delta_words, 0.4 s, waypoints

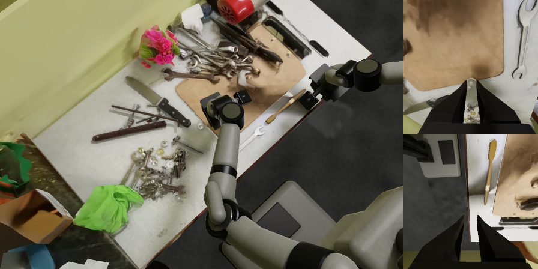R 363 1116 454, 0 100 0, -66 0 75, 24. L 42 1191 396, -1 100 1, 44 2 -90, 20. Camera 1238, 0 96 28, 100 0 0

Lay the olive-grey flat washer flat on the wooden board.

R right 0 tipaway 0 open 1 L right 8 down 21 away 12 tipright 1 close 5
